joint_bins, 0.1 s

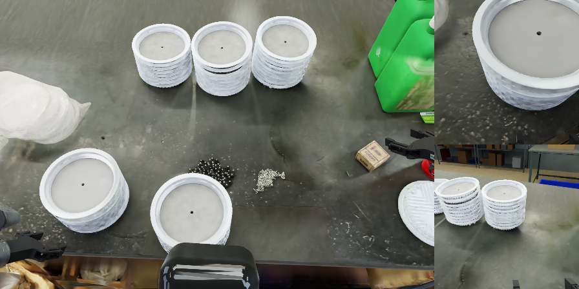R joints 12 73 -40 -86 -99 -94 146, 423 -422 231, 76 30 -58, 39 -92 3, 62. L joints 24 -81 47 123 94 101 -153, 200 382 74, 41 -19 -89, -42 -91 0, 62. Camera 1 -7 836, 54 1 -84, 4 -100 1

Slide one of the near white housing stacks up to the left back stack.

128 128 128 128 128 128 128 255 126 124 134 128 135 125 129 255
